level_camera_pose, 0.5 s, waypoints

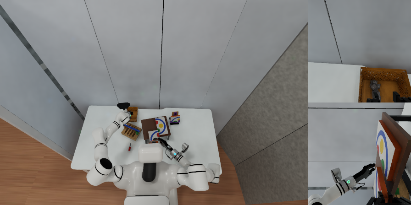R 32 1242 481, -71 1 70, 0 100 -1, 11. L -232 1277 742, -5 79 61, 100 1 7, 32. Camera 1384, 0 83 55, 100 1 0
R508811370429501570500600499011 L442819435495579561600501507032

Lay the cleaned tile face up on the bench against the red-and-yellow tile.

R506815371429500570500600501000 L463809411499594533600499506040
